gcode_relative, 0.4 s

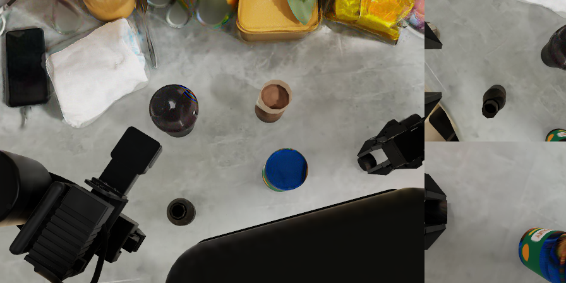R 203 -289 22, -13 48 -87, 97 25 0, 29. L 189 182 217, 1 0 -100, -70 -71 0, 52. Camera 161 42 899, 17 -4 -98, -24 -97 0

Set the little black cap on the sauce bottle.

T1 G91 G1 X-0.9 Y0.3 Z13.7 A0.1 B-0.1 C0.3 S0.0
T2 G91 G1 X0.0 Y0.0 Z0.0 A0.0 B0.0 C0.0 S51.6
